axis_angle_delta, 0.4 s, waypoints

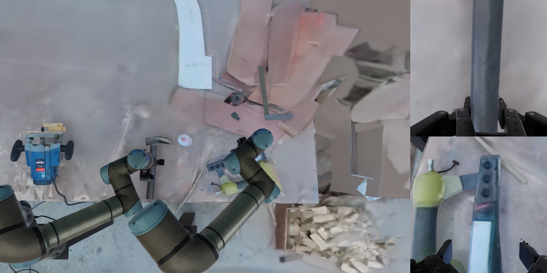R 403 -593 103, -15 12 -98, 94 31 -11, 87. L 380 -167 29, 0 0 -100, 3 100 0, 36. Camera 315 -424 1397, 14 0 -99, 1 -100 0

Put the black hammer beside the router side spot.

right position: 0.0 0.0 0.0; rotation: 0.53 0.57 -0.63 0.1; gripper: 8.8
left position: 0.1 -0.3 -0.3; rotation: 0.03 0.01 1.00 1.5; gripper: 0.0
